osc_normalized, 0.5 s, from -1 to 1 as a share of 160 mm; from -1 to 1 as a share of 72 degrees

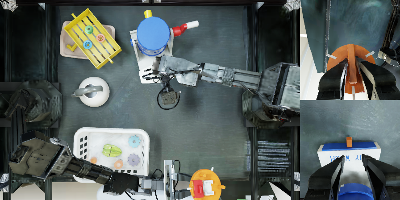R 118 -26 80, 1 3 -100, -23 97 3, 28. L -240 -139 256, 10 -95 28, 97 3 -26, 12. Camera 8 16 870, 1 -1 -100, 0 -100 1

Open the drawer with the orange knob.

[0.010, 0.009, 0.006, 0.000, -0.003, -0.001, 0.00, 0.000, 0.000, 0.000, 0.000, 0.000, 0.000, 1.00]
